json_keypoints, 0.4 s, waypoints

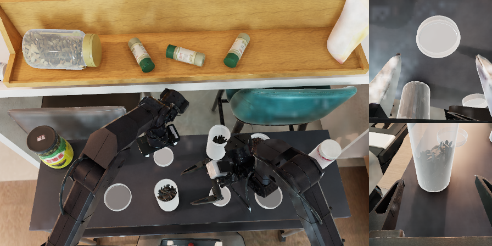R 230 9 -84, -30 93 -22, 95 30 0, 85. L 348 100 -87, 1 0 -100, 44 -90 0, 81. Camera 6 15 776, 45 1 -89, 2 -100 -1
{"right": {"points": [266.0, -102.7, -57.9, 180.3, -7.1, -83.9, 280.4, 25.0, -83.6]}, "left": {"points": [346.5, 99.4, 33.4, 370.0, 54.8, -86.5, 325.9, 145.1, -86.7]}}

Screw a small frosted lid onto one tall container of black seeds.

{"right": {"points": [245.4, -47.7, -91.9, 160.0, 48.0, -117.8, 259.3, 79.9, -117.6]}, "left": {"points": [346.4, 98.1, -11.6, 370.1, 53.1, -131.3, 326.6, 143.2, -131.9]}}
